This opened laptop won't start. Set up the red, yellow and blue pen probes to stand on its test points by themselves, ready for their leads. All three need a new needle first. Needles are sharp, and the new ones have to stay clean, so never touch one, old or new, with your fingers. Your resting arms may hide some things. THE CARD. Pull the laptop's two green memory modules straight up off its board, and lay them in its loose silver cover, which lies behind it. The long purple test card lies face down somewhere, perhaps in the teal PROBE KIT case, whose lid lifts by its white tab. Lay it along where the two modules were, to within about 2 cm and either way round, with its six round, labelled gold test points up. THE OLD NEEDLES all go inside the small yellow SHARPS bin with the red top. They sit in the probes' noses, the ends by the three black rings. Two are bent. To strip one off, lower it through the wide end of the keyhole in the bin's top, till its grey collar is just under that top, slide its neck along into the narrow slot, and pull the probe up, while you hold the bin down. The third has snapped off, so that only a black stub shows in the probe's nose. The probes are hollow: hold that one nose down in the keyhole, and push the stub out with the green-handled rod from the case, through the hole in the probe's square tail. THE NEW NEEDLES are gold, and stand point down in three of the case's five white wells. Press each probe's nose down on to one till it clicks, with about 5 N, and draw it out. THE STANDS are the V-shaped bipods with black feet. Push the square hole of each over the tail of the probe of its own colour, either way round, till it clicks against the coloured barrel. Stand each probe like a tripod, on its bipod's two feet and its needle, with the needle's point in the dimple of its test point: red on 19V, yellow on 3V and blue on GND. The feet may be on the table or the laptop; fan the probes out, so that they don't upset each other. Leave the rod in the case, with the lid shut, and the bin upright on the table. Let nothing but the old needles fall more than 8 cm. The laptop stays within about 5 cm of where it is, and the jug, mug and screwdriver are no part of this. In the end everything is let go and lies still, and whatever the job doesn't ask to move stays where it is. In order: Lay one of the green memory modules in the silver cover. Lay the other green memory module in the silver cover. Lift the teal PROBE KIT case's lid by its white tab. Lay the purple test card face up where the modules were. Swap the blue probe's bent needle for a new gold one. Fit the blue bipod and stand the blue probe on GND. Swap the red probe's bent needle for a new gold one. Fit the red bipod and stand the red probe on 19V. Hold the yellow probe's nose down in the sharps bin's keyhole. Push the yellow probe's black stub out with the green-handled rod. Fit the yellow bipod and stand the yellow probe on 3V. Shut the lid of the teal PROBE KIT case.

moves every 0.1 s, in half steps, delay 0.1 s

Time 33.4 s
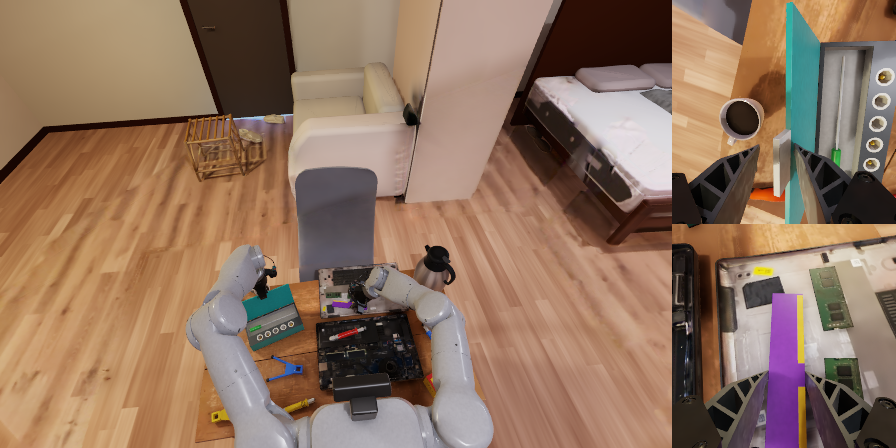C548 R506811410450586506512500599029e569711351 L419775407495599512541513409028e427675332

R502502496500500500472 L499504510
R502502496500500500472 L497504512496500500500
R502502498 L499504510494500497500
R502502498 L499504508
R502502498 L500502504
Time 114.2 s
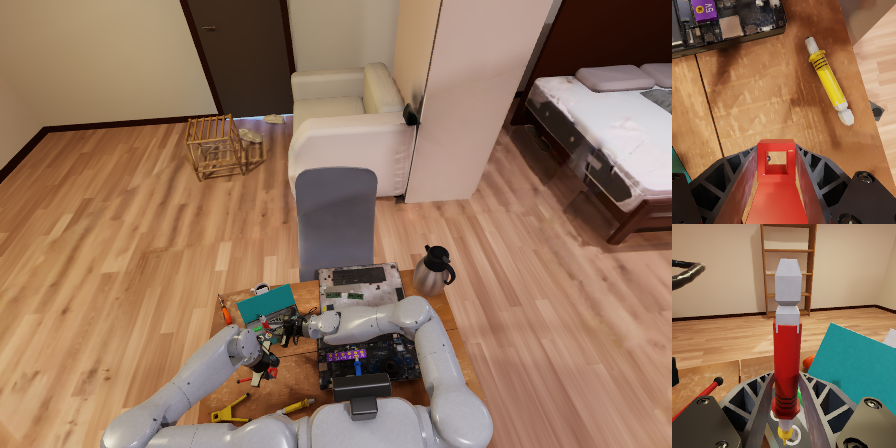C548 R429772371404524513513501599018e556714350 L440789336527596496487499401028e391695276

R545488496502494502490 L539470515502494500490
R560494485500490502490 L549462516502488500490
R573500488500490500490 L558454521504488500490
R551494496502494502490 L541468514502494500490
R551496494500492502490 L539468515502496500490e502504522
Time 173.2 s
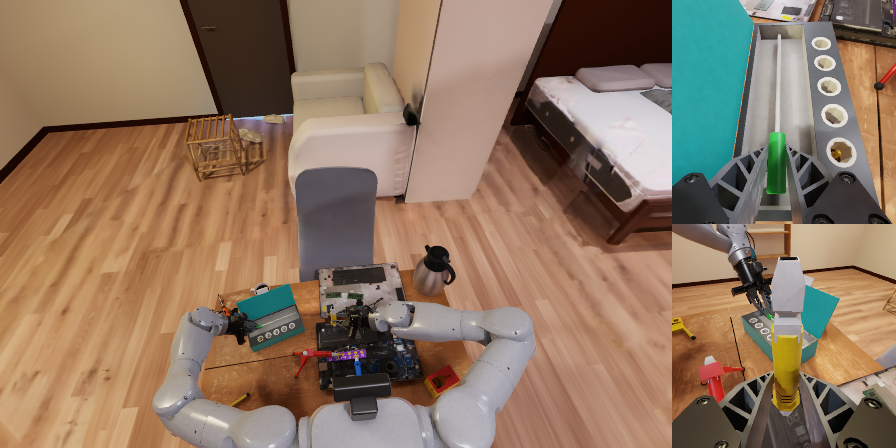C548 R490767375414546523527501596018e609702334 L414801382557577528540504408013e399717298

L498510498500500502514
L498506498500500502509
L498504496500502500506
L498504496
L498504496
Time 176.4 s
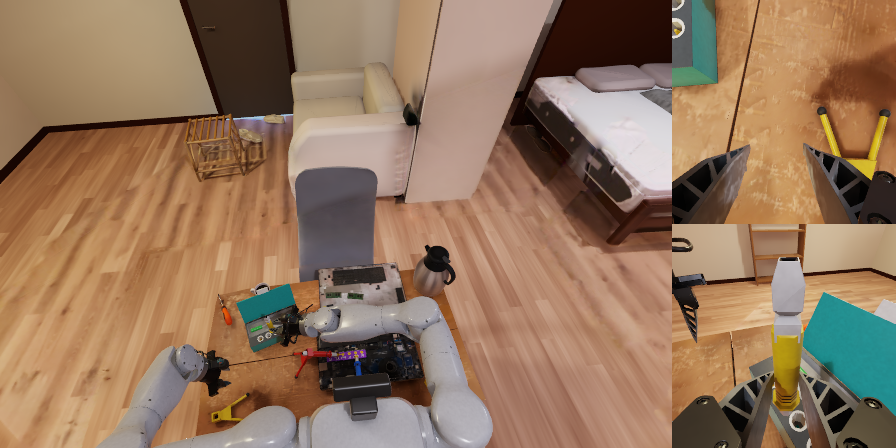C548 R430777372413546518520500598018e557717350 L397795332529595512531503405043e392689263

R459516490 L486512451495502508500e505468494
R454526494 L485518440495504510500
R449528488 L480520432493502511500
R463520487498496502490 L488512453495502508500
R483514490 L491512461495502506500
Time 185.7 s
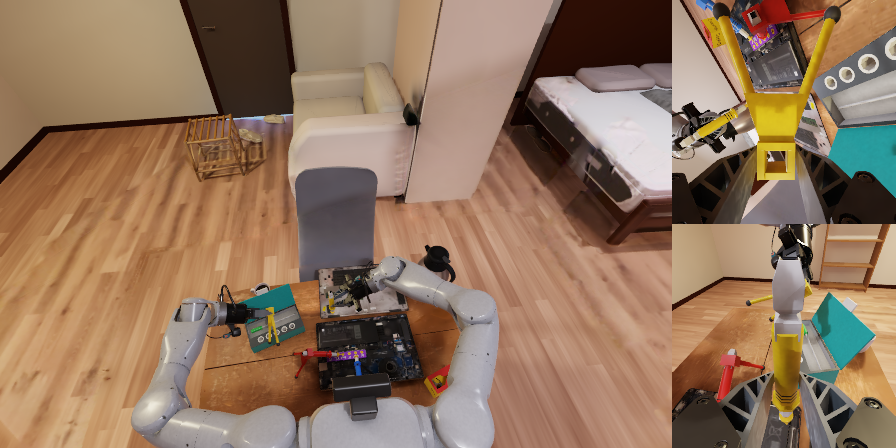C548 R488760385413544477475501597018e590701346 L437762381584550522446575538028e395709291

L552470506515534511490
L554470507515534513490
L554472503513536515490
L554472501513536517490
L552472502510532519490
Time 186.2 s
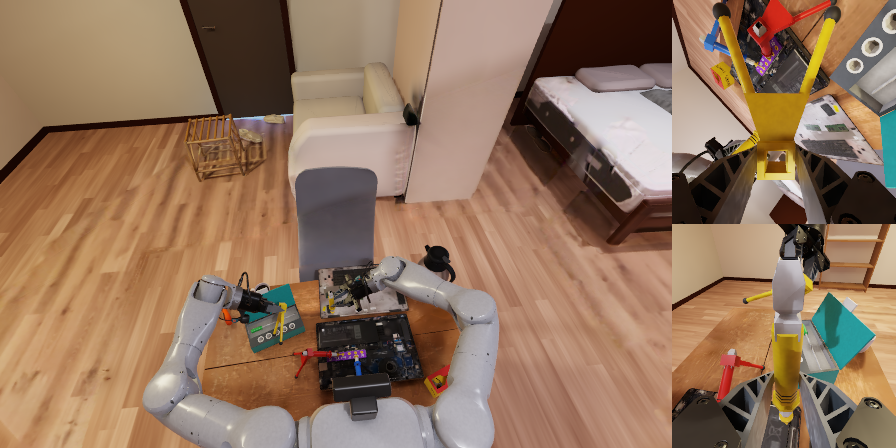C548 R488760385413544477475501597018e590701346 L449756381581559502453563562028e398707301

L552472500510532519490
L552474500510532521490
L550476500510532523490e520452544
L550474500510530525490e522444544
L544474502510528529490
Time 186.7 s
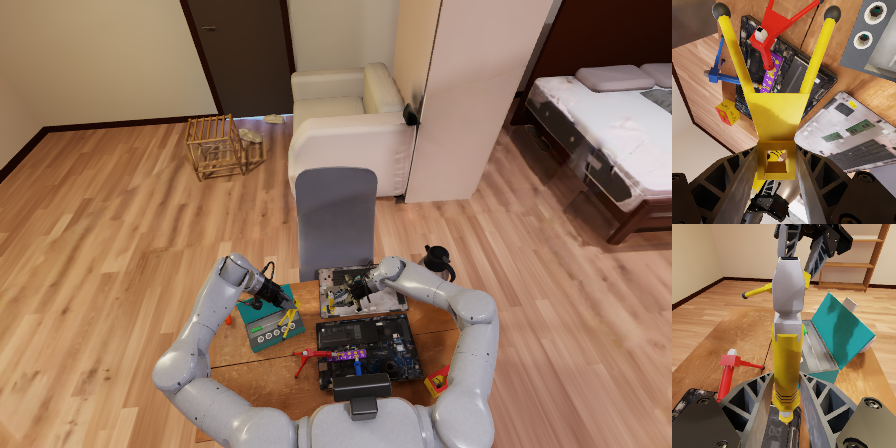C548 R488760385413544477475501597018e590701346 L461751381566574487462549579028e403700312

L546474502510526529490
L546474504510524529490
L546472504509522531490e541430540
L546470506511522533490e549420540
L540468507511520537490
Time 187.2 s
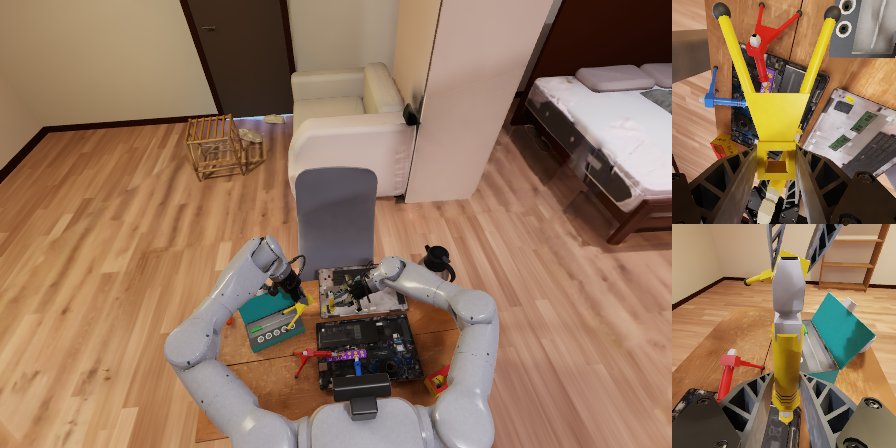C548 R488760385413544477475501597018e590701346 L472745382541589481468533589028e411687322

L539468509511516537490
L543466510511514537490
L543466510511512535490e578418523
L526476506508508523490e555434509
L513478509508504521490
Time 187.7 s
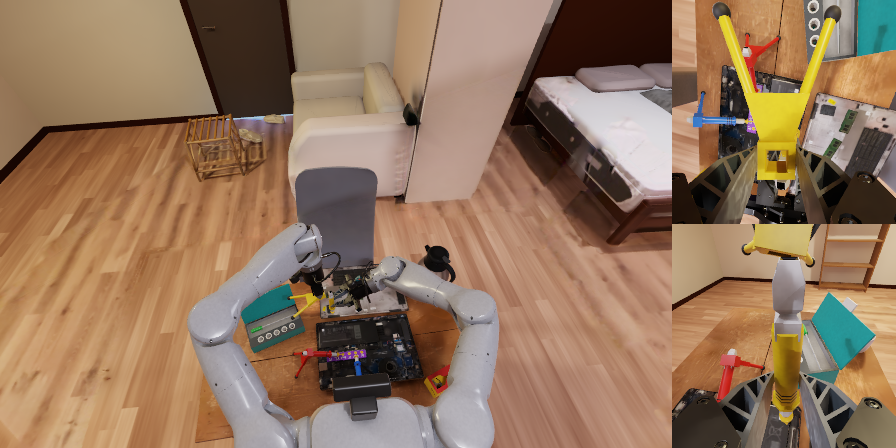C548 R488760385413544477475501597018e590701346 L482738383510598486472517595028e427670330

L515478509508502521490
L523478508508504519490
L517482508507502515490e552454496
L510488505503502508490e541458491
L501494508505502510490
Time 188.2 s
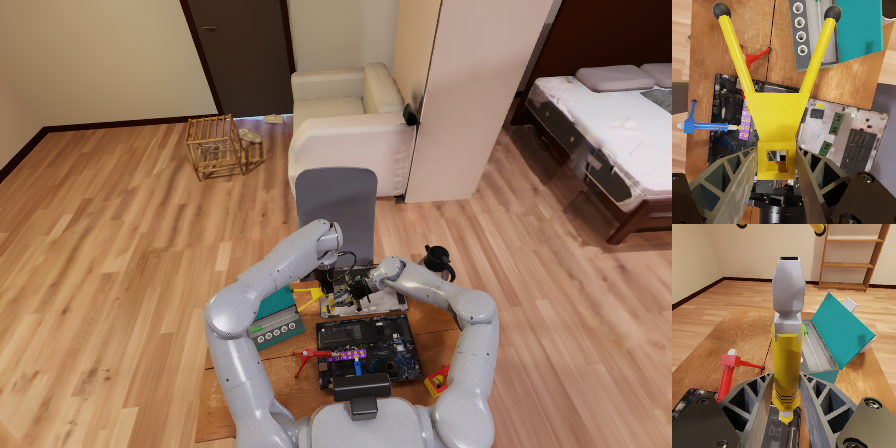C548 R488760385413544477475501597018e590701346 L487734384496599490473508596028e438660331

L505502506505500510490
L510504503503502510490
L508504505503502510490e537476495
L508504505503500508490e541472493
L503502506505502510490
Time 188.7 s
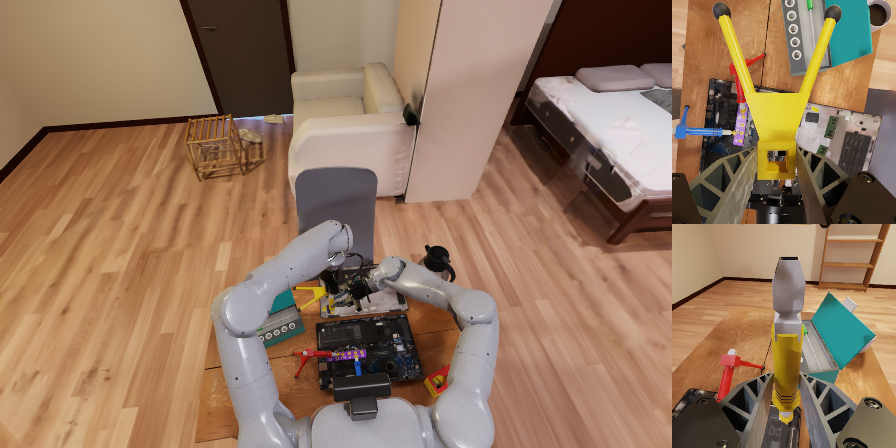C548 R488760385413544477475501597018e590701346 L489735385489599493473504596028e445656331

L503500506505502508490
L502500504
Le510490495
Le508490495
hold
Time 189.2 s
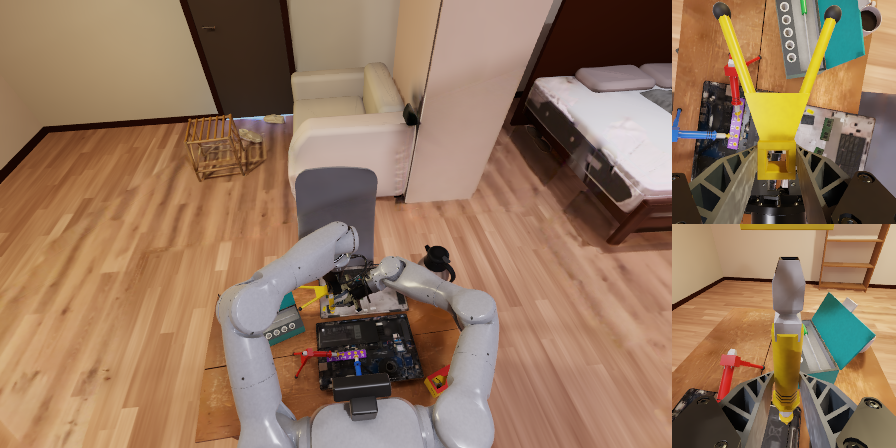C548 R488760385413544477475501597018e590701346 L489735386485599495473501596028e450653330

hold
hold
hold
hold
hold
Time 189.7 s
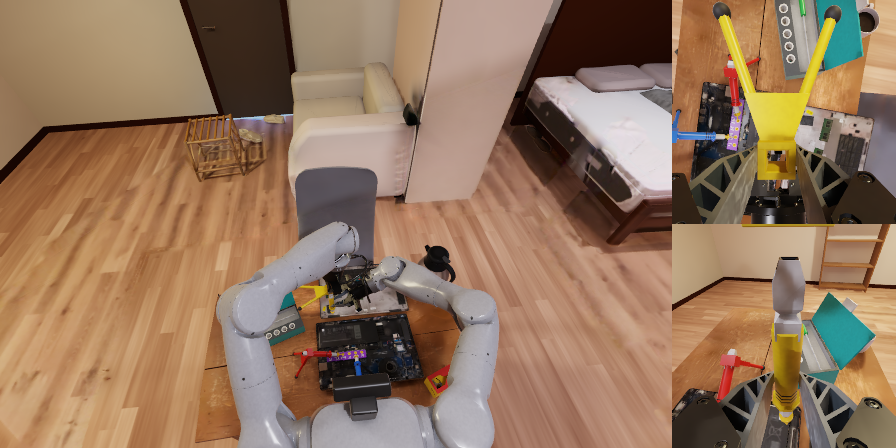C548 R488760385413544477475501597018e590701346 L489735386484599495474500596028e450653330

hold
hold
L502508498
L504518498
L504526496
L500526498e518496500
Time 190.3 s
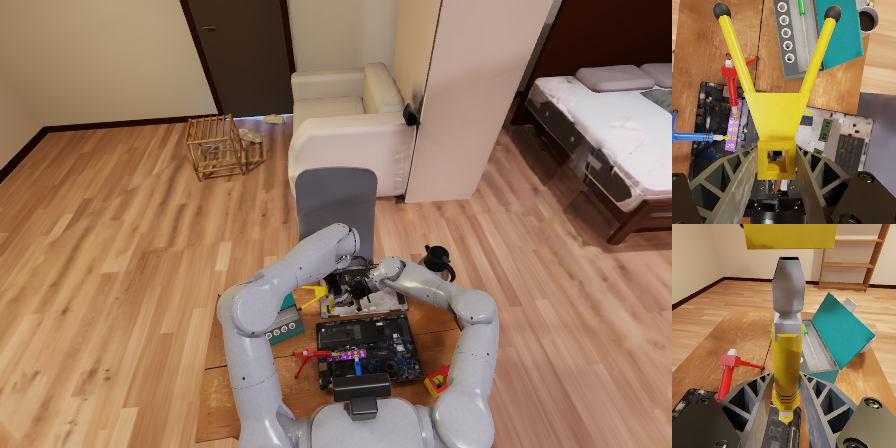C548 R488760385413544477475501597018e590701346 L489737386484599496474499597028e451653330

L498526498e522490496
L494524499
L496524498
L496522498
L498518498e522492498
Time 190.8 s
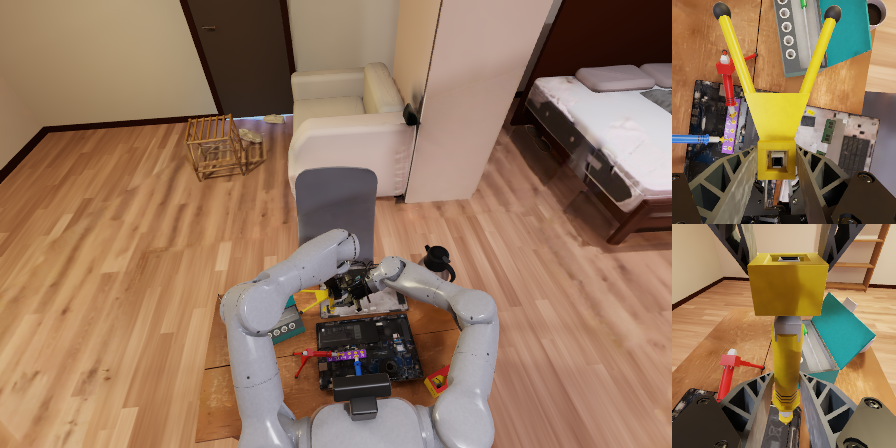C548 R488760385413544477475501597018e590701346 L489743386484599496474499597028e453653330

L498510498e531484493
L494506497
L496510498
L496512498e520494498
L496514498e526492496
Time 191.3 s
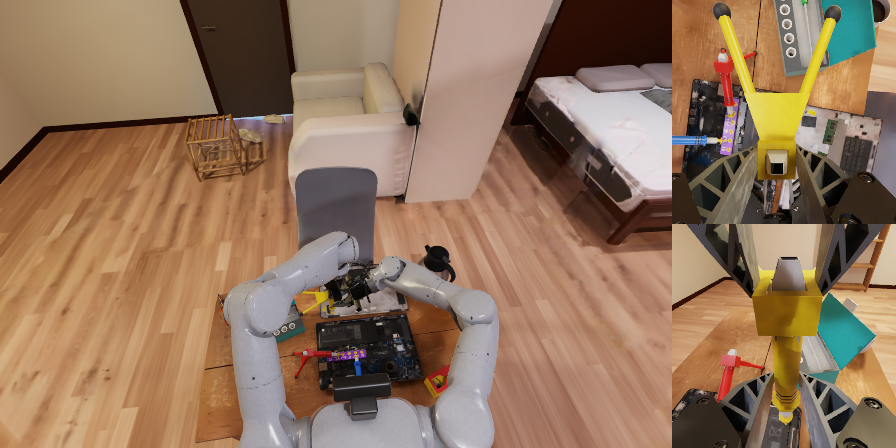C548 R488760385413544477475501597018e590701346 L489746386485599496474500597028e456651330

L496510498
L496508498
L496506498
L496506498
L496506498
L496506498
L496506498
L496506498
L496506498
L496506498
L496506498
L496506498
L496506498
L496506498
L498500498
L502496500
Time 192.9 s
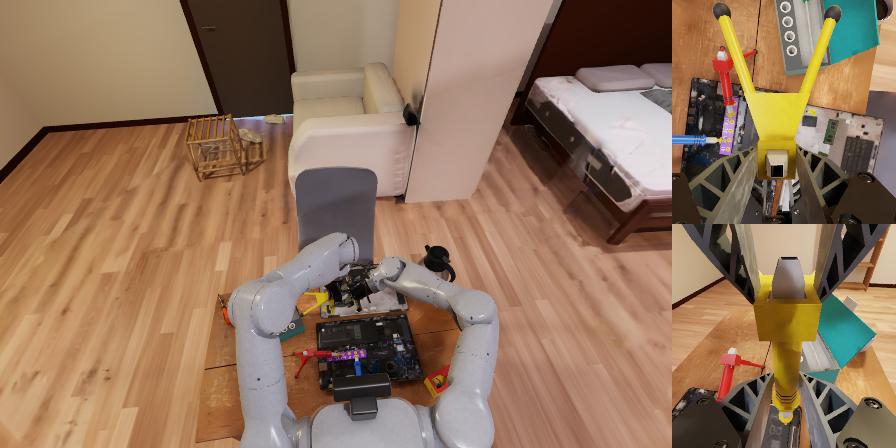C548 R488760385413544477475501597018e590701346 L490746386485599496474500597028e459650329

L502498500498500500517
L502500498498500500517e514494495
R500506498 L500502498500500500514e512494495
R502512496 L498498504
R502510496
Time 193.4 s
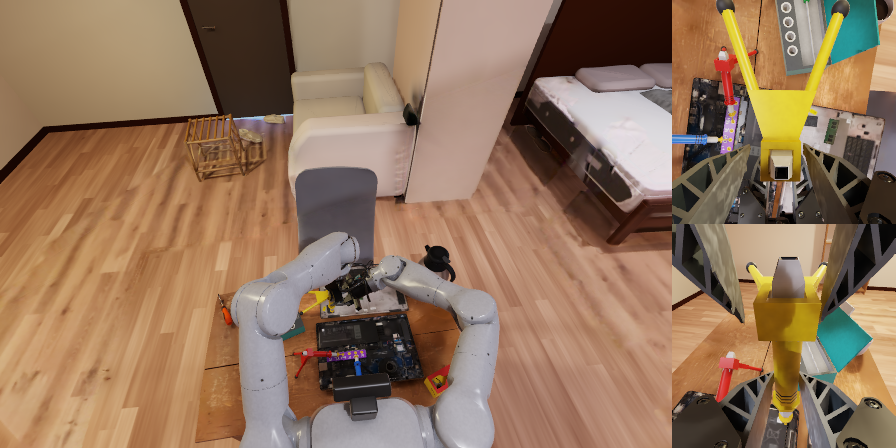C548 R488758386412543478475500597018e590701346 L490746386484599496474500597043e461649328

R500508496
R500506498
R500504498 L500470500
L500440500
L499430508
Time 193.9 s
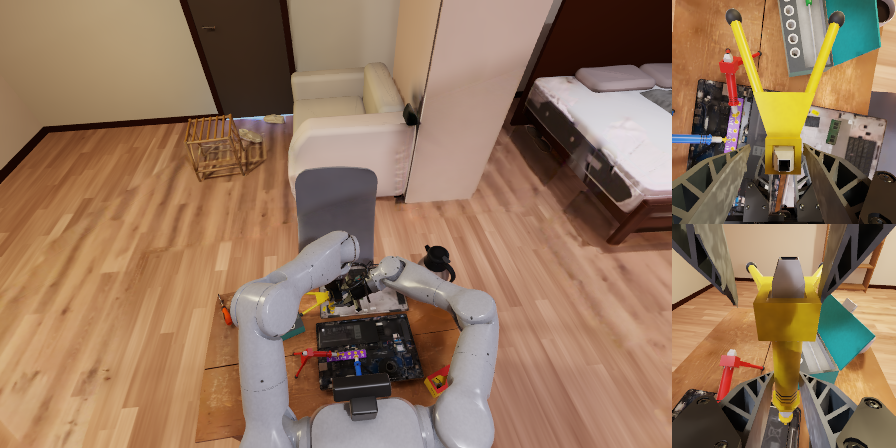C548 R488759385413543477475501597018e590701346 L490743385484599495474501596043e460648327

L471460514505498494484e494474475
L442488519507498489484e464480479
L439498515507496491491
R513502487507494493490 L445512511507496489500
R526506474511490485490 L443524513507496489500
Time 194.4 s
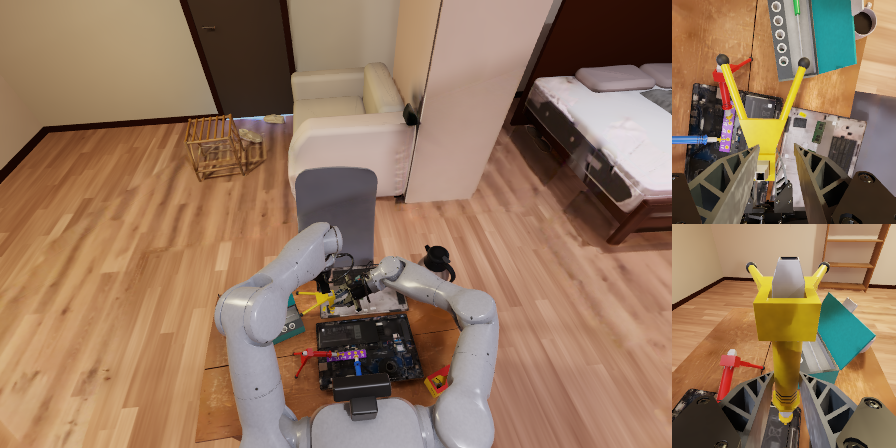C548 R488760385414545477474500597018e590701346 L481736389491600500473498596028e455643322

R532498473514490483490 L435532512505494486500
R524496482509492489490 L457524508503496490500
R522496482509492489490 L455526508503498490500
R524504474511490485490 L447530513507498489500
R526500472513488485490 L431536512507494487500
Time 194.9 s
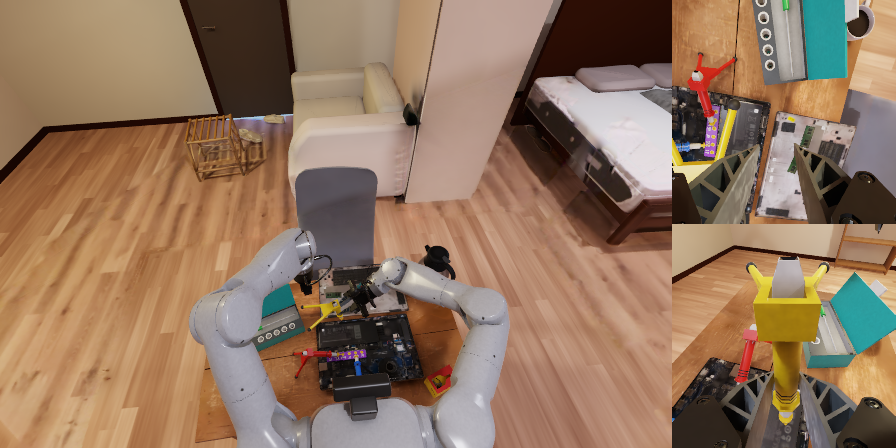C548 R495762378423558474465496594018e595695344 L468742392501600505470495595028e442646321

R520498482509492489490 L453524506505498490500
R516500481509492489490 L453524508503498490500
R518506475511490485490 L447528513505498488500
R519504469511488485490 L432534516507494489500
R514500479509492489490 L453524510505496490500
